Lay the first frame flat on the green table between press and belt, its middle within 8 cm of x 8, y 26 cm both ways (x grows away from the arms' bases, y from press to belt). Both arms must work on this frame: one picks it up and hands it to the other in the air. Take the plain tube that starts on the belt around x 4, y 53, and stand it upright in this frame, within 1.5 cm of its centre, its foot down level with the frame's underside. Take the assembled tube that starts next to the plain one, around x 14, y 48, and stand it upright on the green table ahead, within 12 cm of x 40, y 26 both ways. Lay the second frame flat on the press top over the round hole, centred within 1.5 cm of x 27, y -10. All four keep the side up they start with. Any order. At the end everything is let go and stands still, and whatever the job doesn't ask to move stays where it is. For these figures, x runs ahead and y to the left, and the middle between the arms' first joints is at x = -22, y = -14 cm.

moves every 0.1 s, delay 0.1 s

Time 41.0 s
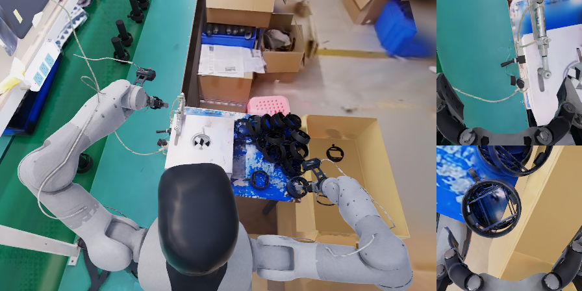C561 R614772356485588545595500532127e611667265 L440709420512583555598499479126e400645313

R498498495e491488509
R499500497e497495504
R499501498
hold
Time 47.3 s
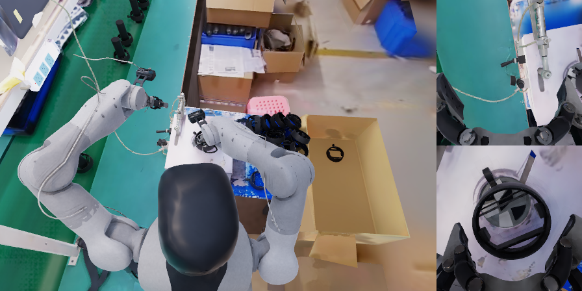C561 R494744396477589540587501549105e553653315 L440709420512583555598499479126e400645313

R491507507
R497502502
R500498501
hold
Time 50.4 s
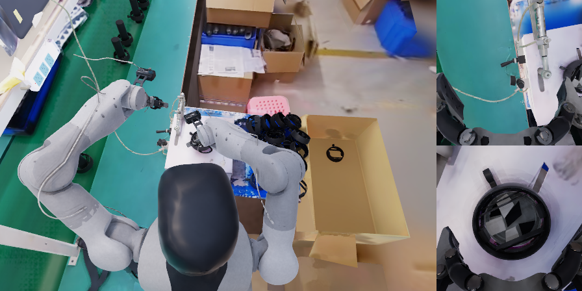C561 R489750399476588541587501549125e550656320 L440709420512583555598499479126e400645313

hold
R502491498
R504481497
R512472493500501500500
R520471489500502500500
R533477483499504500500
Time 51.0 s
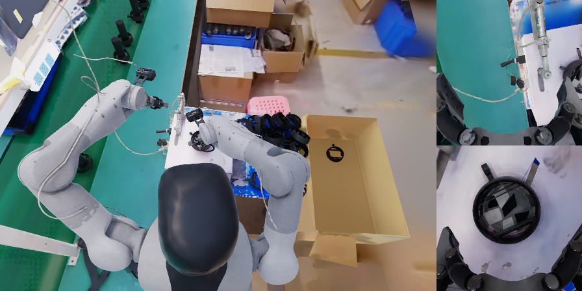C561 R491745397476588540588501548125e551654317 L440709420512583555598499479126e400645313

R543484478498505499500
R551494475498506499460
R553499475499506499460
R554505475500506499460
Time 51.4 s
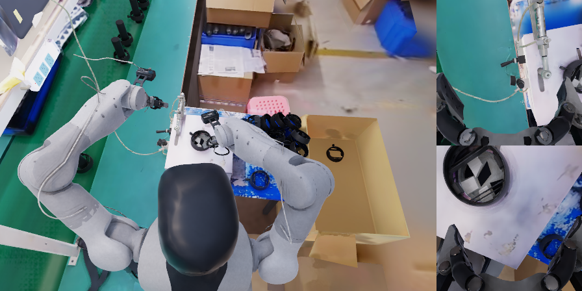C561 R510739389480589540591502541105e564647306 L440709420512583555598499479126e400645313

R553508476500505499460
R554510475500505500460
R553510476500505500471
R552514476500505500487
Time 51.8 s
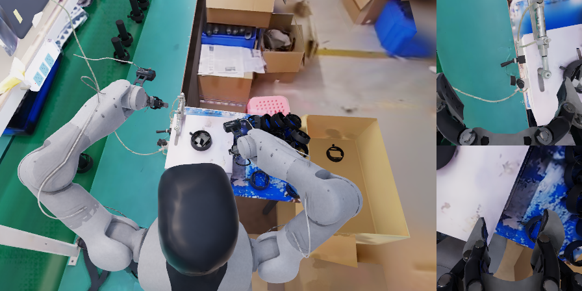C561 R532742380484590541594501535048e576646295 L440709420512583555598499479126e400645313

R550516477500506500500
R545526479499506500500
R540533482499506500500
R535542484499506500500
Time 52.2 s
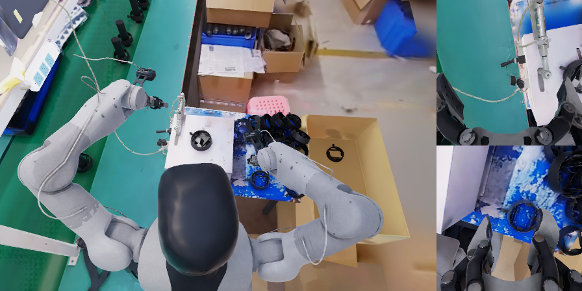C561 R549749374487589543596501528041e586647287 L440709420512583555598499479126e400645313

R532547485499506500500
R530550484497505500500
R530549485497505500500
R524540488498505500500
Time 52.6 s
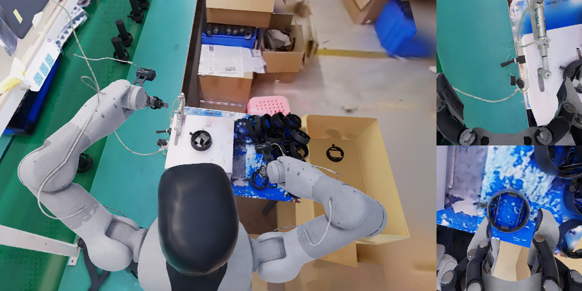C561 R563766369490590543598501521041e592652291 L440709420512583555598499479126e400645313

R519531490498504500500
R510516494
R504506498
hold
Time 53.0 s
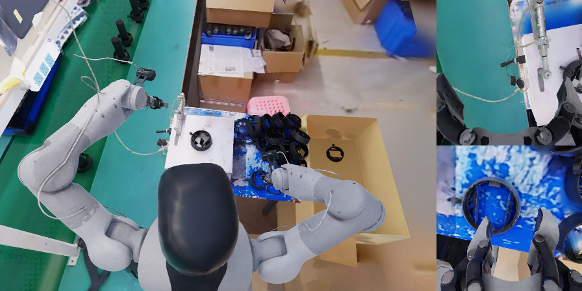C561 R570779365492591542599501516041e595657296 L440709420512583555598499479126e400645313

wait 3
R502504504
R503509507
R503514507
R503517507
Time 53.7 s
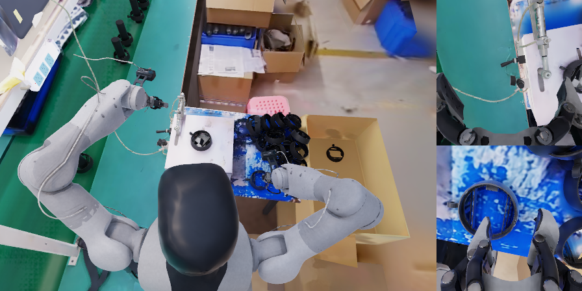C561 R571781367492590542599501516041e596658298 L440709420512583555598499479126e400645313

R502511504
R501510502
R501511502
R501511501
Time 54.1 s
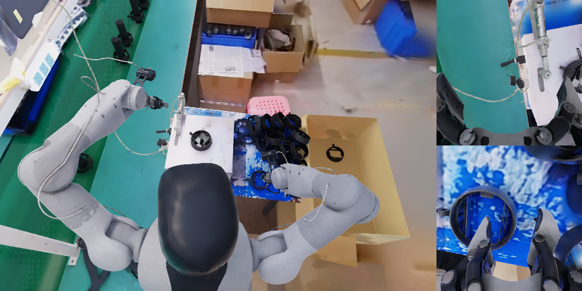C561 R572785369492590542599501516041e596661302 L440709420512583555598499479126e400645313

R500509500
R500508500
R500508500
R500505500
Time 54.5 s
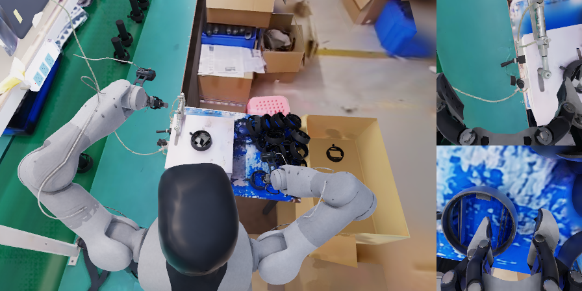C561 R572789369492590542599501516041e597664305 L440709420512583555598499479126e400645313

R500505500
R500506500
R500505500500500500460
R500502500500500500460
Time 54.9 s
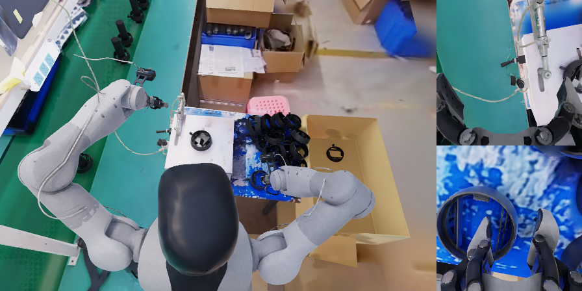C561 R572791369492590542599501516034e597665306 L440709420512583555598499479126e400645313

R500500501500500500473
R500500500500500500475
R500500500500500500475
R500500500500500500475
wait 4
R499490498
R498481497
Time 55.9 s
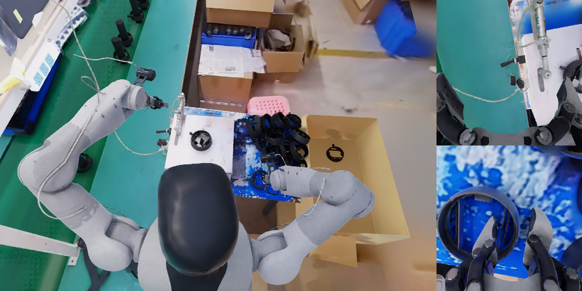C561 R572792369492590542599501516026e597666307 L440709420512583555598499479126e400645313

R494466498501498502490
R490457499501496504490
R486447503501493506490
R482443505501491507490
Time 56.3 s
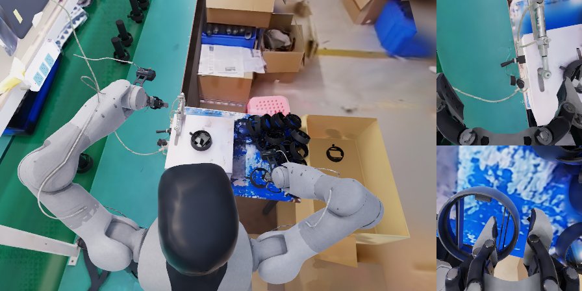C561 R570781368488590541598504519026e596659298 L440709420512583555598499479126e400645313

R481440508502491508490
R479440509503490509490
R476443510503490509490
R474446511502490509490
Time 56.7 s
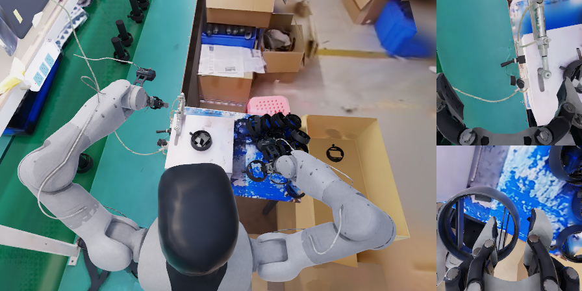C561 R560756369470588537592517534026e596653284 L440709420512583555598499479126e400645313

R465457514502490509490
R458466517502490509490
R449478517501489509490
R445484519501489508490
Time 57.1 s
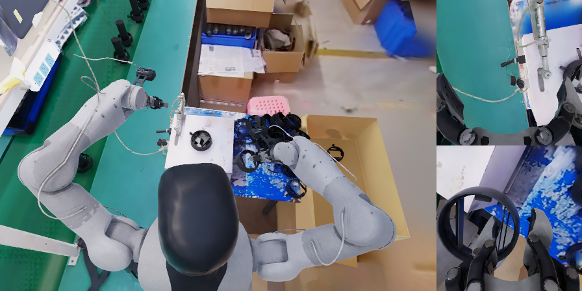C561 R547741372456583533585527545026e595652283 L440709420512583555598499479126e400645313

R442487519501489509490
R442487519501489509490
R444487519500489509490
R445488518500489508490
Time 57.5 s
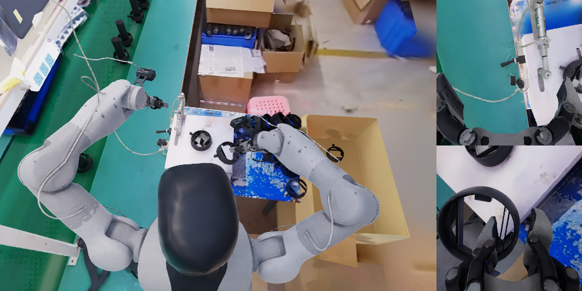C561 R521734380439576525572538559026e590653297 L440709420512583555598499479126e400645313

R455490515501491507490
R464492511500493505490
R482496506500497503490
R493499502
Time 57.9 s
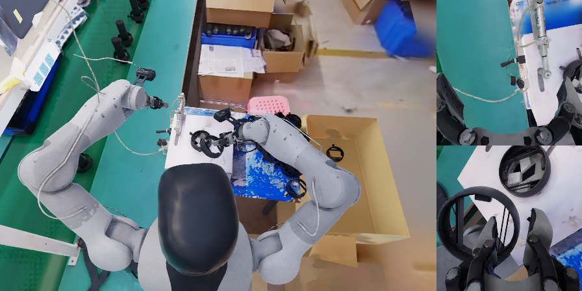C561 R504731384431570518561543566026e583655307 L440709420512583555598499479126e400645313

hold
hold
hold
L512495496501504500500e504496497
L542485484505513501500e515485489
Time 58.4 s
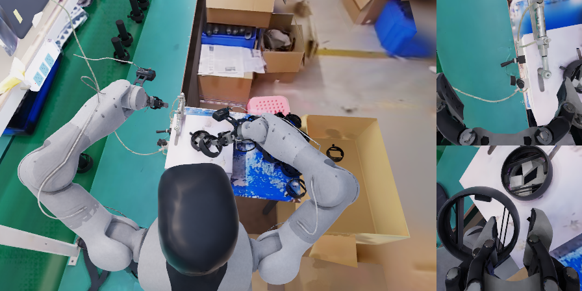C561 R504730385431570518561544566026e583656308 L441709420513583555598499478126e401644312

L578475465509524503500e530472475
L598475441510531506500e544464461
L597486423509533507500e552464447
L580503414507530508500e555471437
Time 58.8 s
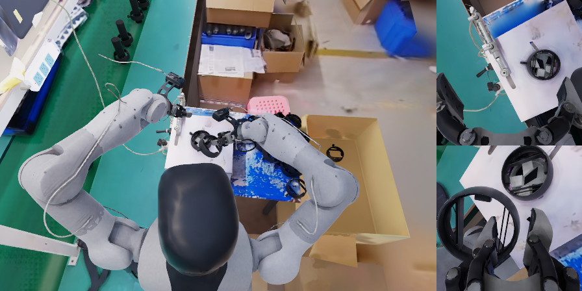C561 R504730384430570518561544566026e583656308 L474701404530577556584507446126e414635301

L554518417504523508500e554481433
L530525430502516507500e549491437
L511523450501510505500e539499449
L501515472501504503500e524502468
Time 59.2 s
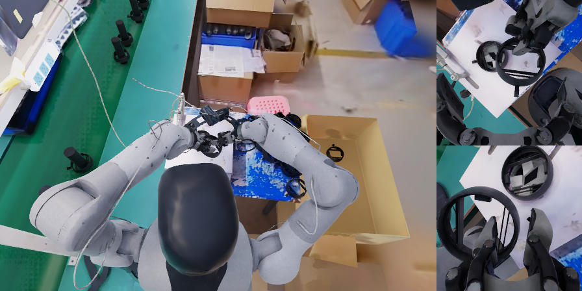C561 R504730384430570518561544566026e583656308 L497707374541578548562515423126e434627280

L497506490e510501486
L498501498
hold
hold
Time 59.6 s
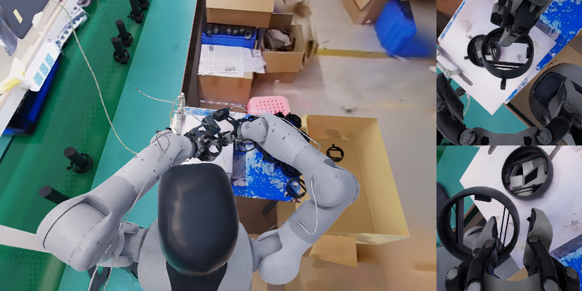C561 R503730384430570518561544566026e583656308 L497710369540578548561517422126e440628273

hold
L503506504
L506512508
L508519511
L510522513
L506515508
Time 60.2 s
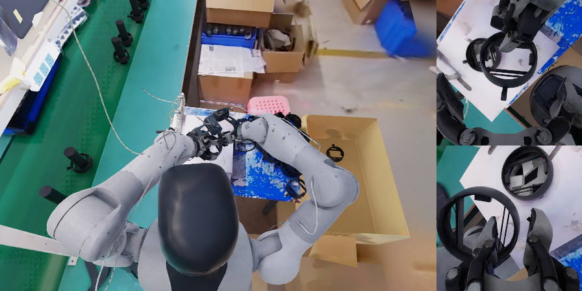C561 R503730384430570518561544566026e583656308 L500714372540578549561517423126e443628277

L506513507
L508512508
L507514507
L506511506
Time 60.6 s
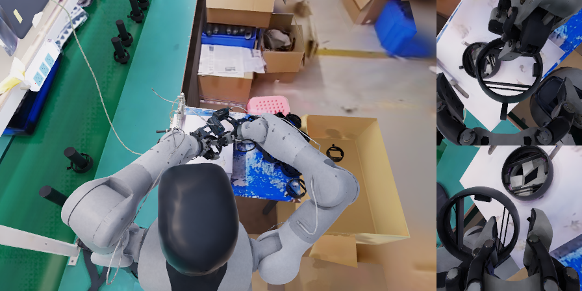C561 R503730384430570518561544566026e583656308 L502720376540578548561517423126e447629283

L505509505
L505507504e498501513
L504506504e496501513
L504504502
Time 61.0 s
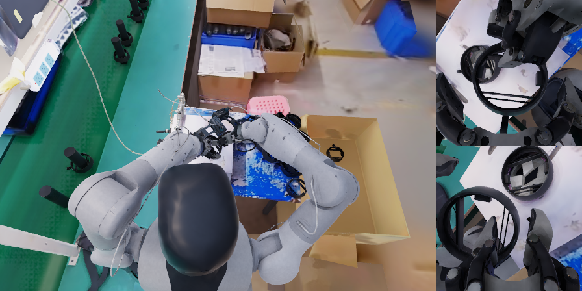C561 R503730384430570518561544566025e583656308 L503723378540578548561517423126e448630287

L504504502
L504504503
L504505503
L503503502
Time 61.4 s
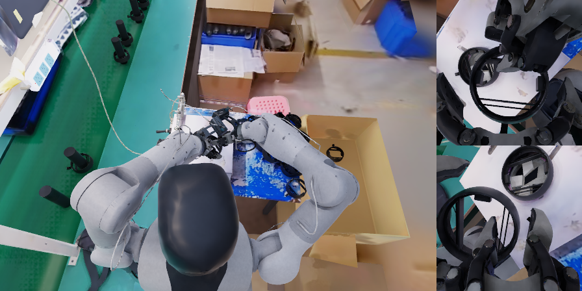C561 R503730384430570518561544566025e583656308 L504725379540578548561517422126e448630290

L502502501500501501460e495500507
L501500501500501501460e495500506
L502500500499500500460
L501500501500500500467
